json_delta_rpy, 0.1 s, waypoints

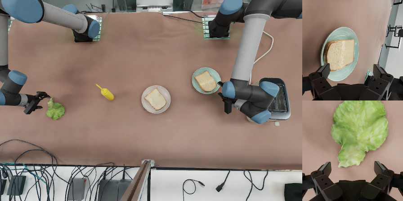R 564 -731 56, -16 13 -98, 73 -65 -20, 85. L 521 429 133, -71 -40 -58, -51 -28 82, 85. Camera 824 43 1046, -25 -4 -97, 1 100 -4

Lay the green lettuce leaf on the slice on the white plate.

{"right": {"position": {"x": -5.9, "y": 6.1, "z": -32.0}, "rotation": {"roll": 0.6, "pitch": -0.1, "yaw": -1.7}, "grip": 0.99}, "left": {"position": {"x": 0.2, "y": 0.0, "z": 0.7}, "rotation": {"roll": -0.1, "pitch": 0.0, "yaw": -0.2}}}
